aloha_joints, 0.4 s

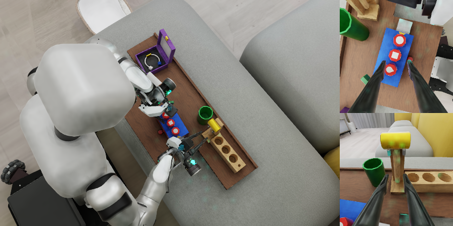R joints -10 -24 29 -10 23 -26 6, 315 -133 139, 98 11 -16, 11 -99 -2, 23. L joints -67 28 -75 -11 -61 0 59, 252 -18 150, 15 -50 -85, -96 -27 -1, 36. Camera 101 -280 1145, 16 26 -95, 85 -53 0
[-1.170, 0.496, -1.307, -0.187, -1.060, -0.005, 1.030, 0.88, -0.172, -0.425, 0.512, -0.174, 0.401, -0.449, 0.100, 0.57]

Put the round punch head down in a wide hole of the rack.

[-1.194, 0.294, -1.357, 0.077, -1.039, -0.099, 0.995, 0.88, -0.061, -0.759, 0.460, -0.520, 0.533, -0.192, 0.430, 0.60]
